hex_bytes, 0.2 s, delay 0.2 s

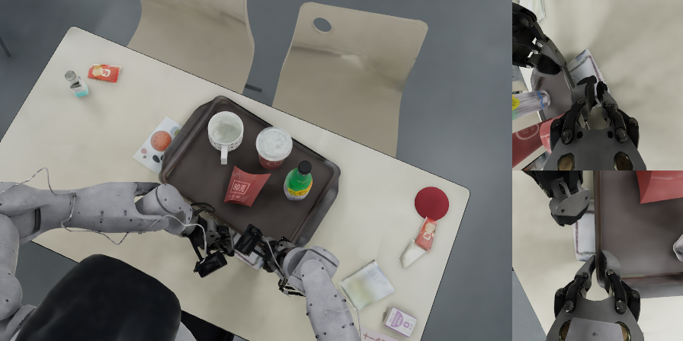R 23 1489 128, -42 86 28, 54 -1 84, 9. L -66 1503 133, 65 68 -33, -75 52 -41, 0. Camera 1530, 0 98 22, 100 0 0

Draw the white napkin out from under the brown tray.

7F98007FF8037F6802FFF7DC81A835800800800FFF
